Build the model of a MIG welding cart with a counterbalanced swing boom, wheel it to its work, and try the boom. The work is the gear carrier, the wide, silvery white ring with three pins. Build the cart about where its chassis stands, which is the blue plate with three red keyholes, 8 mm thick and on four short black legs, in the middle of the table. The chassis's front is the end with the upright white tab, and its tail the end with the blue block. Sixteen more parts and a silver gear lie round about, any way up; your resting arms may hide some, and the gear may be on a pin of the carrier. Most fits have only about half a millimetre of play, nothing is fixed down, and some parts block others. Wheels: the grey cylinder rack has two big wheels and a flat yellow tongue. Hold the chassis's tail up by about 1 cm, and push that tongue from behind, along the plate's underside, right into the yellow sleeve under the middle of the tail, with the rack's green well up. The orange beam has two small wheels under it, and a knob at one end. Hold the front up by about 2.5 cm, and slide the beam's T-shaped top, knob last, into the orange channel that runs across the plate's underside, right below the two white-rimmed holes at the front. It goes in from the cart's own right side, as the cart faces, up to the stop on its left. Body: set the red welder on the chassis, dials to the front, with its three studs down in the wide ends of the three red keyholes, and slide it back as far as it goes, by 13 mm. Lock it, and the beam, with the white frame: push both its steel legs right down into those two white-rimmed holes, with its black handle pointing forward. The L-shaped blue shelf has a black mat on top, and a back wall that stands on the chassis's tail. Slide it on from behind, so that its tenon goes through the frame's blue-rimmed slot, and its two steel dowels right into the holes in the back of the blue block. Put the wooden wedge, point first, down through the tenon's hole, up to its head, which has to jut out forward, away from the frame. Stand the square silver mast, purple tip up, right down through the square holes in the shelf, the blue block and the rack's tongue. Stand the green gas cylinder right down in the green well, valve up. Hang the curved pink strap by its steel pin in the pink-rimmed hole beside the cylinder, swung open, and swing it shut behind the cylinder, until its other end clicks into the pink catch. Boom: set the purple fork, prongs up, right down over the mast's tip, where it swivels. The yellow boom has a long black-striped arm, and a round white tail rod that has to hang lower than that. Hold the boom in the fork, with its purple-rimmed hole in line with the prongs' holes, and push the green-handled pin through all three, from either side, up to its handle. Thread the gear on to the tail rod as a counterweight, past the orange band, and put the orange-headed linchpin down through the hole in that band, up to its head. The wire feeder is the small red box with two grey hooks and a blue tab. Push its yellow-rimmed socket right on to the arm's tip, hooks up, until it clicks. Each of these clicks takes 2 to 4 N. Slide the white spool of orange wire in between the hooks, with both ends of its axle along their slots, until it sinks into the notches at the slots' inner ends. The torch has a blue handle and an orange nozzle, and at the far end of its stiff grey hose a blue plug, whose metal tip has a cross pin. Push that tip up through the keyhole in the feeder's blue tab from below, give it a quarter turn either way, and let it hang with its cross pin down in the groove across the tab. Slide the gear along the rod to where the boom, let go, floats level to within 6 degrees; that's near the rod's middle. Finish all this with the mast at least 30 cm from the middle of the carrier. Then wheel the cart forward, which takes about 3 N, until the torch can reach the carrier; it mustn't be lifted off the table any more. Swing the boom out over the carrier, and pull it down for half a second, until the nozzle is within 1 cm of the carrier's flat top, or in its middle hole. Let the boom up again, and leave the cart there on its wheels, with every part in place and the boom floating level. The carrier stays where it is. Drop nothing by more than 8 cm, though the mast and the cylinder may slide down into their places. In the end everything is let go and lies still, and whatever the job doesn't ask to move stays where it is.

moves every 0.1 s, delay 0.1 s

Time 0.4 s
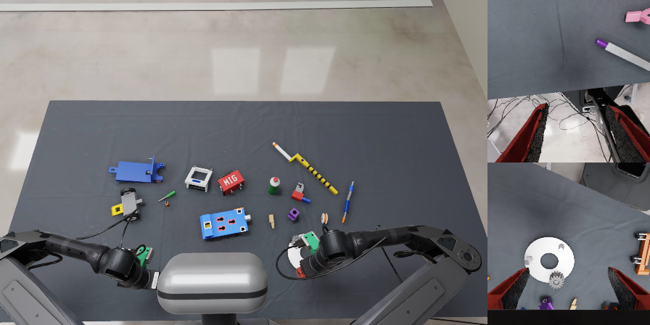C563 R557756291499600496407498462098 L434759279507599492599493490053

hold
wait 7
L500500501
L501501504500502499500
L502502508500503499500
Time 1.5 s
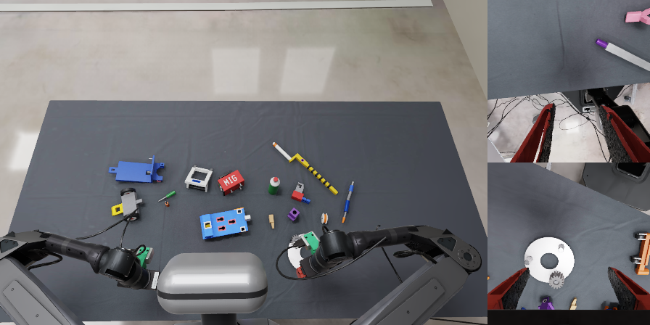C563 R557756291499600496407498462098 L434759279507599492599493489040

L503503512500504499500
L503503517500505499500
L504504521501506499500
L505505524501507499500
